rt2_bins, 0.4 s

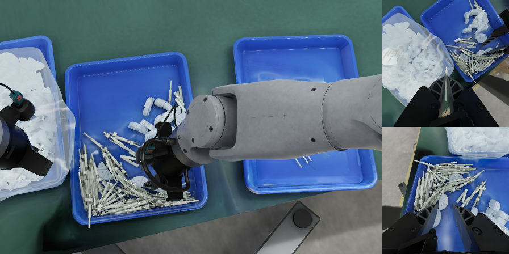R 341 89 23, -7 55 -83, 99 12 0, 29. L 348 269 134, 14 -9 -99, -52 -86 0, 3. Camera 105 15 887, 36 -2 -93, -5 -100 0

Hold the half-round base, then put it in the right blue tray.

0 128 127 129 128 128 128 171 128 128 128 128 128 128 255
